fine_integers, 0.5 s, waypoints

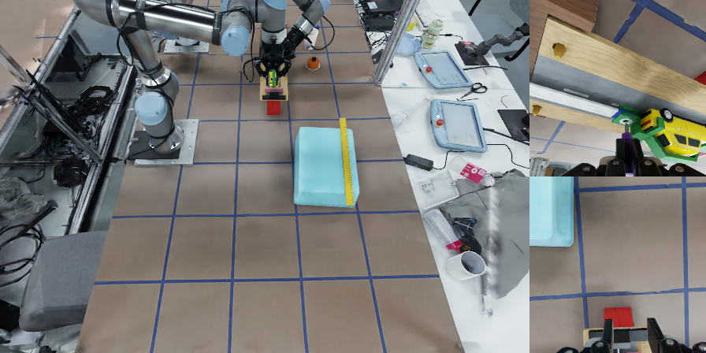R 463 -277 258, -1 -4 -100, -100 2 0, 33. L 490 -14 143, -63 -34 -70, 48 -88 -1, 9. Camera 434 -1117 997, 0 49 -87, 100 -1 -1
46339,-27712,25848,21772,-22172,412,3319,49035,-1395,14297,26530,6786,-11146,892

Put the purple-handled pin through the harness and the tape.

46339,-27702,25848,21766,-22192,399,3230,48984,-1387,13275,26512,6614,-11175,35
